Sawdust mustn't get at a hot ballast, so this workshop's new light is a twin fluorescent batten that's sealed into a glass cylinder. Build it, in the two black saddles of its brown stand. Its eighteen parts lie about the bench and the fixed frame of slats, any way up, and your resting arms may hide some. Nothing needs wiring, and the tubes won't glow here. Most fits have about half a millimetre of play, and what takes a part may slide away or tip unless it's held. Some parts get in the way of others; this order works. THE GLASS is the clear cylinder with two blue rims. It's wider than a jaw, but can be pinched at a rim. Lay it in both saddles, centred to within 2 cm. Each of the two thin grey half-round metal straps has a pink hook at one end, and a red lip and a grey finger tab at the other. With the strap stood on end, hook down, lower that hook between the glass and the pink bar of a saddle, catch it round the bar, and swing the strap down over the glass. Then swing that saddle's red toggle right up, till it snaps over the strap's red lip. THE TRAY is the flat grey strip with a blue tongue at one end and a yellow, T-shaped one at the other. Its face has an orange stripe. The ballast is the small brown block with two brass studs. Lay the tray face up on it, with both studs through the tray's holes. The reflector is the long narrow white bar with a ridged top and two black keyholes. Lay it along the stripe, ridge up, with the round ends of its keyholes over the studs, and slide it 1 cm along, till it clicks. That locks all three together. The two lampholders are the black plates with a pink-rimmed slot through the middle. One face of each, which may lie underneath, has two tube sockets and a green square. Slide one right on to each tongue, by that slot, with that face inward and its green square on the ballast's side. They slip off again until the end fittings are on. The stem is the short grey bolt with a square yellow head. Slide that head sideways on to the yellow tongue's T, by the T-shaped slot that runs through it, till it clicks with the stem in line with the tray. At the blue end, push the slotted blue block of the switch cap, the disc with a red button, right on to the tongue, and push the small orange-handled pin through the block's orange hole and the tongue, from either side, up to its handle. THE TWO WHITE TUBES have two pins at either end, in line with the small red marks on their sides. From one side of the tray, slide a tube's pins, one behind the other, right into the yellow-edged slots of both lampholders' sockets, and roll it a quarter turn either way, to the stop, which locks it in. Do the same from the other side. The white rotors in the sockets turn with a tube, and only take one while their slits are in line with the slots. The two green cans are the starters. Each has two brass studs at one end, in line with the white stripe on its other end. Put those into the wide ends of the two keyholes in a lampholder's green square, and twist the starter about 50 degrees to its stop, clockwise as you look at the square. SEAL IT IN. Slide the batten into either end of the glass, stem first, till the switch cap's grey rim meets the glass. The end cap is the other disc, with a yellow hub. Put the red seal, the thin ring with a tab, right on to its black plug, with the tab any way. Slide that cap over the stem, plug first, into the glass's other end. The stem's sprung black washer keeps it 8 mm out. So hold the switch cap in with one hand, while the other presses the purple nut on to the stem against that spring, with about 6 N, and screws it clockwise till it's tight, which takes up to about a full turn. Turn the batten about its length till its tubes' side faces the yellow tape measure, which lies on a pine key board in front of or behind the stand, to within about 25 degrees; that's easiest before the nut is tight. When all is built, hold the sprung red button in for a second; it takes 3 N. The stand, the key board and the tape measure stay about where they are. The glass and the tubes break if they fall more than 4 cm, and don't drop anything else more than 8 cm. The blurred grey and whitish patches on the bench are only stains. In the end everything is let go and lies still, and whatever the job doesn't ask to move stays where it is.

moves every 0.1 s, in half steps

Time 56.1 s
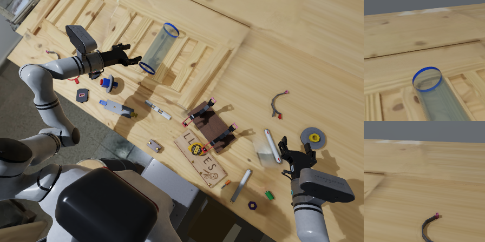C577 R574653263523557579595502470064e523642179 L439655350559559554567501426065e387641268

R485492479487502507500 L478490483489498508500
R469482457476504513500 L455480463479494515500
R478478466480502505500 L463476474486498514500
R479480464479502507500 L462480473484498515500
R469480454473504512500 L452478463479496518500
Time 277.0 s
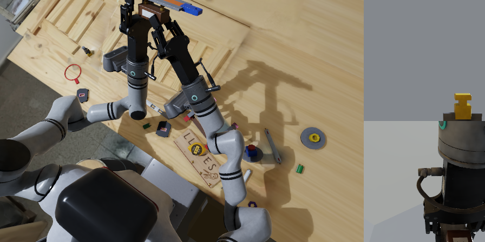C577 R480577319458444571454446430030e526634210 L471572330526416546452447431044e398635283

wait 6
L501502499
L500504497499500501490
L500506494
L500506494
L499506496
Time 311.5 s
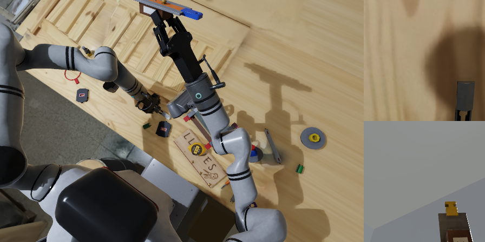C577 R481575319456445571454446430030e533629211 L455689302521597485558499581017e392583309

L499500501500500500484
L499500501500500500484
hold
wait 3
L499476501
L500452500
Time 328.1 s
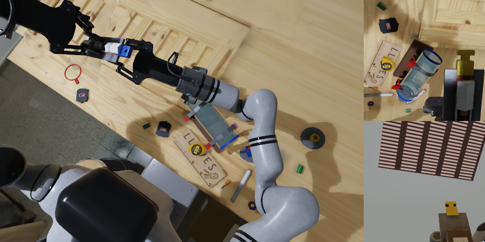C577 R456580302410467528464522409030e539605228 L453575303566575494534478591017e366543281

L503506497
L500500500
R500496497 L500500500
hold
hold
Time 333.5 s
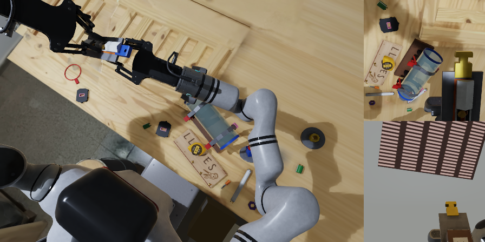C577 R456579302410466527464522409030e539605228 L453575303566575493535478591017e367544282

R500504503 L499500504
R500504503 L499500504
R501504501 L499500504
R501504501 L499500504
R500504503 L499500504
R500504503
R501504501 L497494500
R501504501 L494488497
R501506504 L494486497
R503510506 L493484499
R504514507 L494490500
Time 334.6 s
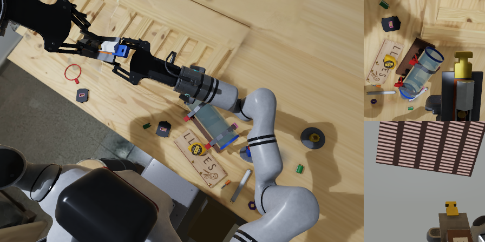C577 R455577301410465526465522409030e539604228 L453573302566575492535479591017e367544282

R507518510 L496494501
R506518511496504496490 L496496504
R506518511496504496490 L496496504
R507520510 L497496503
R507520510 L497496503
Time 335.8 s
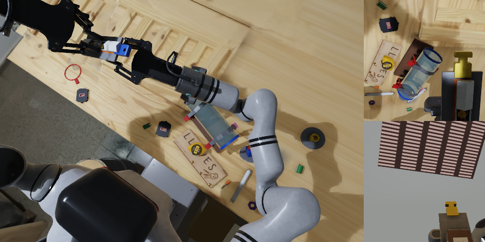C577 R456578302410466528464521409030e539604228 L453575303566575493535478591017e367544282

R501510504 L503512506
R501506501 L501506501
hold
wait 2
R499502501
R499500504
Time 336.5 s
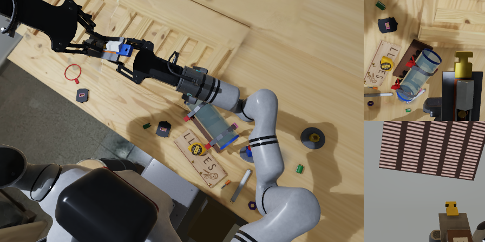C577 R456579303410467528464521409030e539604227 L453575304566575494534478591017e367544282

R501498504
R503498503
R504496501
R506496500
R507496499
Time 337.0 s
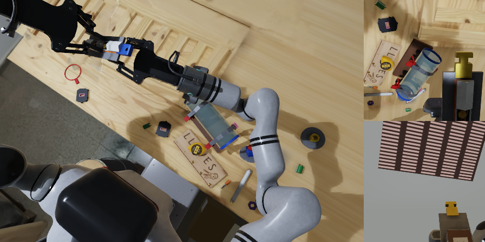C577 R457579303410467528464521409030e539604228 L454575303566575493534478591018e367544282

R510494499
R510494499 L497502503
R510494499 L499502504
R507494499
R507494499
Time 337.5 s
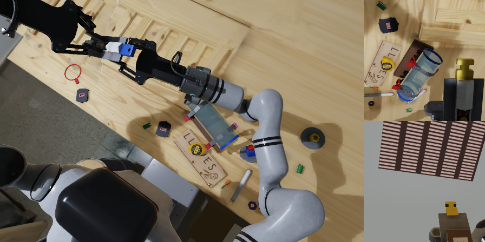C577 R458578302410468528464521409030e540603227 L453576303566575493535478591018e367544282

R507494499
R506494500
R504496501 L499500504
R504496501 L499500504
R504496501 L499500504
R504496501 L499500504
R504496501 L499500504
R504496501 L499500504
R504496501 L500500503
R504496501 L501500501
R504496501 L501500501503498500514
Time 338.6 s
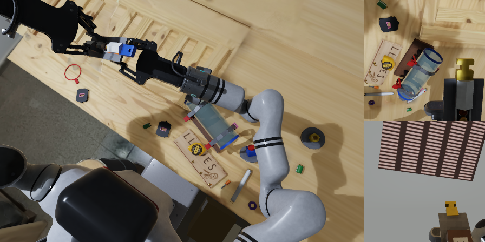C577 R458578302410468528464521409030e541603227 L454576303566575493534478591018e367544282

R504496501 L501500501501498499511
R501496501 L500498500500500500508
L501498496
L504496496
L504496496
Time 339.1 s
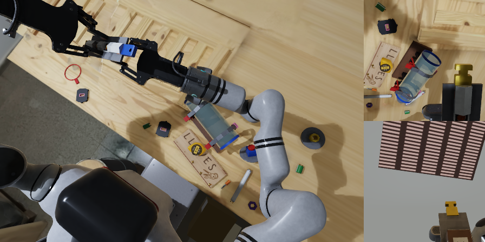C577 R459578301410467528464521409030e541603226 L453576304565576494534478592027e367544281

L504496496
L503496494
L503496494
L503496494
L503496494
L503496494
L504498496
L503498497
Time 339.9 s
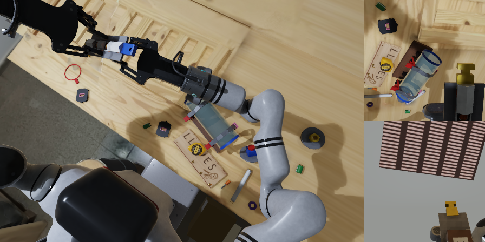C577 R459578302410467528464521409030e541603226 L453576304565575494534478591027e367544281

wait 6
L484480501
L469462503
L460470505508508506538
L458486502515516513538
L449508502518520516525
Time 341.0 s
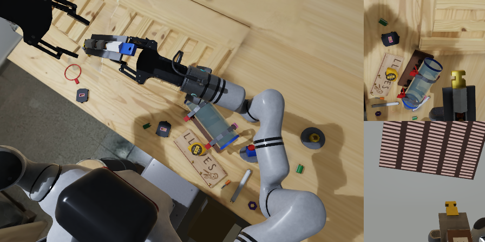C577 R459577302410467528464521409030e541603227 L444571304560579494543474586061e369543283

L442528504518524516507
L460520505510512510500
L463526505508506509500
L450540504513514510500
L443546505510512513500
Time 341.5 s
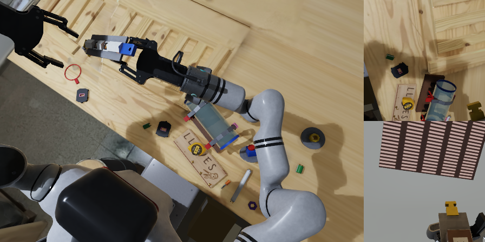C577 R459578302410467528464521409030e541603227 L434578304552585494559469575064e365543279

L445548507508508511500
L446550505507510510500
L445552507506506511500
L466530505504502507500
L467530504504502507500
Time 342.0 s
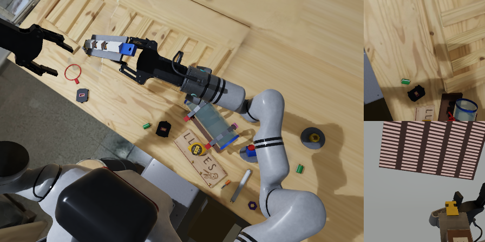C577 R459578302410467528464521409030e541603227 L421591305544590495569470565064e364536265

L458544502507510507500
L448552504507510510500
L470528504506504506500
L472530503504504507500
L460544502506510509500
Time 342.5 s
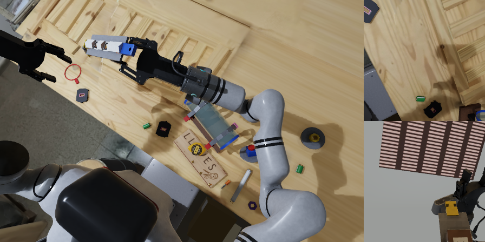C577 R459578302410467528464521409030e541603227 L413600305539592496576471558064e365532259

L450552504506510509500
L467530504506506506500
L469532503504506507500
L459546504506510509500
L450554504504510510500
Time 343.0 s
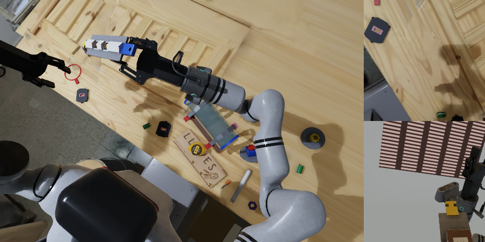C577 R459578302410467528464521409030e541603227 L402613305532595497584474547064e366531257

L467532504503506506500
L469534503503506506500
L460548502506510509500
L450556501504512510500
L469532503503506506500
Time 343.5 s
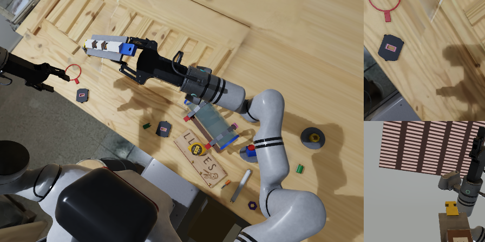C577 R459578302410467528464521409030e541603227 L393624306526597497589477539064e366531257

L470534501501506507500
L462550504504512510500
L453560501504514510500
L470534501503508506500
L472536500501506507500
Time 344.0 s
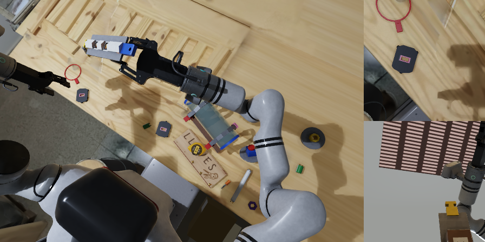C577 R459578302410467528464521409030e541603227 L385634306520598498593481531064e366532260

L463552503503512509500
L456560498503514511500
L473536501501508507500e506502517
L475538500501510507500e504506521
L459556498501512510500
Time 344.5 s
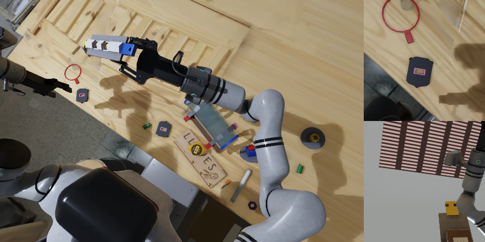C577 R459578302410467528464521409030e541603227 L377647307512599499598488518064e366534265

L462560495500514511500
L476538501501508507500
L483532500500508506500
L480534500501510507500
L484532498501510507500
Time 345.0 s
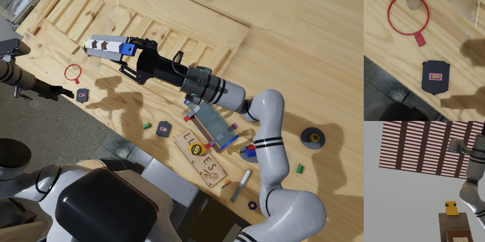C577 R459578302410467528464521409030e541603227 L371658307506600500599494509064e363538270

L486524500500508506500
L489520500500506503500
L489516500501504504500
L490514501501504504500
L492514500500506503500
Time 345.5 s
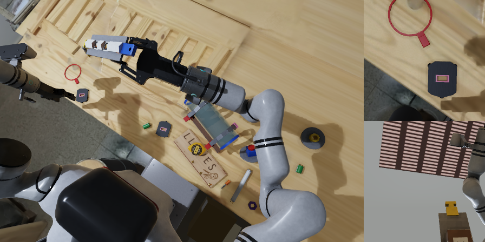C577 R459578302410467528464521409030e541603227 L369662307503600500600497504064e362540272

L492514500
L490512501500504503500
L491508503
L494504503
L494500503
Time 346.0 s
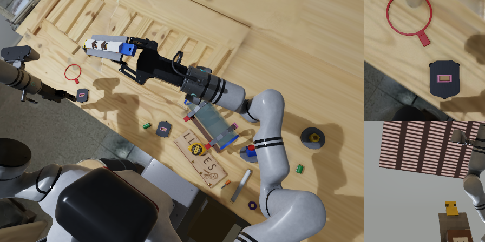C577 R459578302410467528464521409030e541603227 L368664307502600500600498502064e361542274

L494500503
L494500503
L494500503
L496500501
L496500501
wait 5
L498526516
L495552530
L501546524
L504546521500500500500
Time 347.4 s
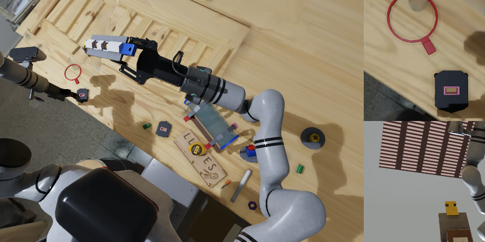C577 R459578302410467528464521409030e541603227 L367672311501600500600499502064e359549279

L501550527
L504548524e481554524
L503540517e483546514
L496536501
L499530501
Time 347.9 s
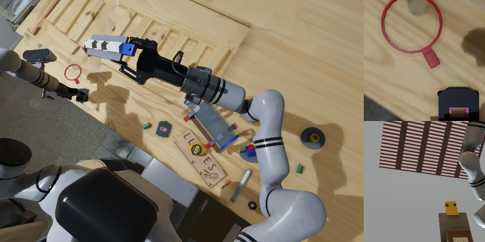C577 R459578302410467528464521409030e541603227 L366683316501600500600499502064e356559284

L501522507
L503518506
L503514503
L503514503
L503514503
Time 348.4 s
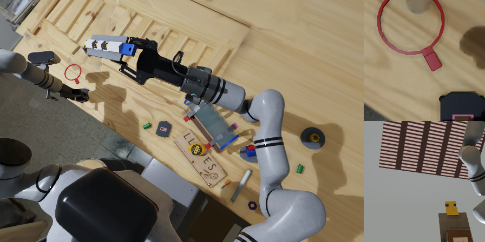C577 R459578302410467528464521409030e541603227 L366687316501600500600499502064e356563285

L501514501
L501510501
L501506501500500500460
L501502501500500500460e493508496
L500500503501500501460e493506496
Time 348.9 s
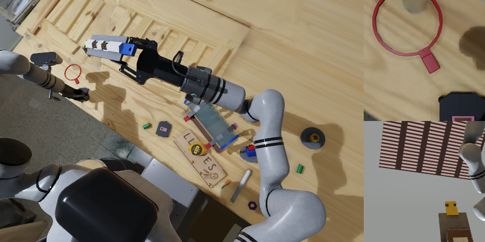C577 R459578302410467528464521409030e541603227 L367689317501600501600499502053e355565286

L497502497499500501460
L501500496499502499460
hold
hold
hold
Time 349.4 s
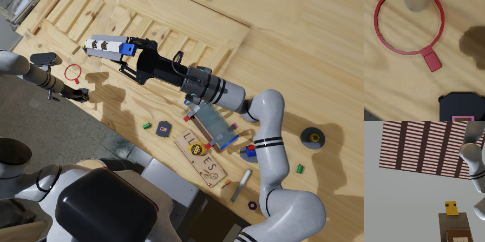C577 R459578302410467528464521409030e541603226 L367689316501600500600499502053e355565285

hold
R509508489513502493490 L503478500
R514518477526504486490 L504456499
R519520476528506486490 L520446492493508493490
R517518475527504488490 L536446482486516489490
R511510483514502492490 L526466489490508493490
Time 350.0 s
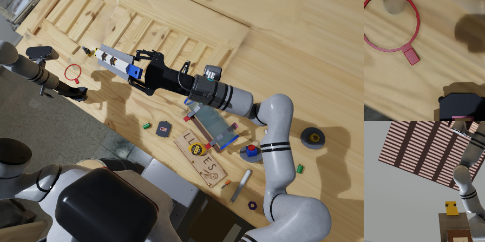C577 R462582296407471525464543417029e543604224 L372678314506600494600494495053e355559283

R511510486514502492490 L530468488490510490490
R511514480523504489490 L543458481487516484490
R510514485517502492490 L538464485490512487490
R511512483517502492490 L537466483490514487490
R513514479523502489490 L544458479487518484490
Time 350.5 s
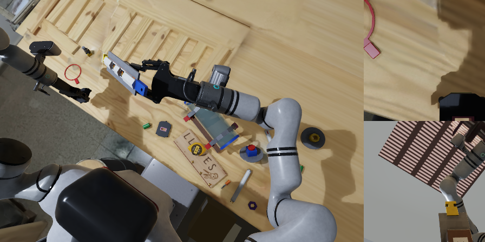C577 R465586292406476522467560427029e545605221 L382669309516597482597481482053e356558283

R511512483517502492490 L537464486489512486490
R511512483518502493490 L538464485490512484490
R513514479524502490490 L548458478487516482490
R510512482517502492490 L540464483490514484490
R511512483517500492490 L540466483492514483490
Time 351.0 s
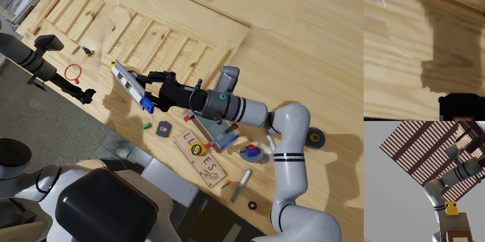C577 R467589287404479520472574440029e547605218 L392659304527592471590465473053e357559284

R513514479524500490490 L547458479489516480490
R510512485520502492490 L543464483492512483490
R511512483517502492490 L541466482492512483490
R513514479523500492490 L545458478490516479490e498520510
R511512483518500493490e500510494 L540464483493514482490e497520508
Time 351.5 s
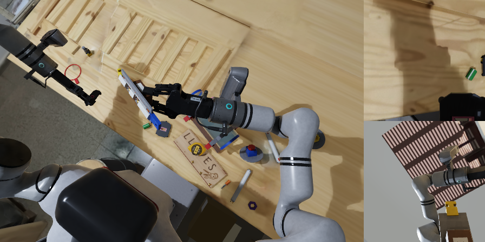C577 R471593283403484517478587456029e548606216 L403649300537584460578448465053e357562286

R510514485517500492490 L537466481492512483490
R510516479523500492490 L544458476490514479490
R510512482518500493490 L541464482493512482490
R511512483518500493490 L538466482493512482490
R513514479524498490490 L547456479493514476490
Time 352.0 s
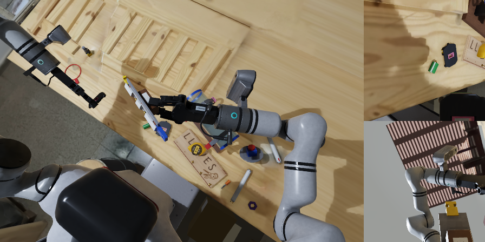C577 R473597278402488514485595474029e549607214 L413639294546573449563433460053e358565289

R511514483518498493490 L540464483495510480490
R510512485518500493490 L538464482495510480490
R511516480523500492490 L547456479493512476490
R510512482518498493490 L540464483493510479490
R511512483518498493490 L538464482495510480490
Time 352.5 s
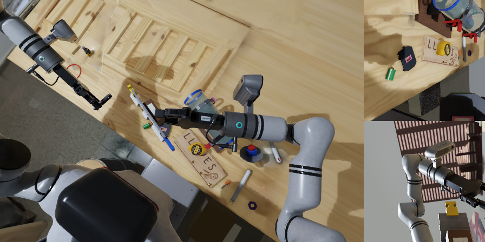C577 R476601273401493511492599492029e550607212 L423629290553561441546421459053e359569291

R514514480524498493490 L545456478495512474490
R511512483517500494490 L540462481495510477490e504524510
R510514485517500494490 L537464481493508479490
R511516480526498492490 L545458478495510474490
R511512483518498493490 L537464481496508479490
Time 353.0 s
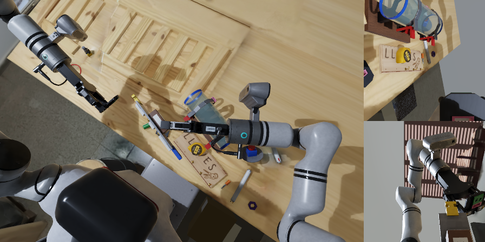C577 R479604268400497509498599512029e551608210 L434619285560546434524412460053e360573294

R513512485517498494490 L537464481496508479490
R511514483520498495490 L540464481495506477490
R510512485517498494490 L538464482496506479490
R507506490510498496490 L521480490499504487490
R506504492509498497490e496508501 L517482492497504489490
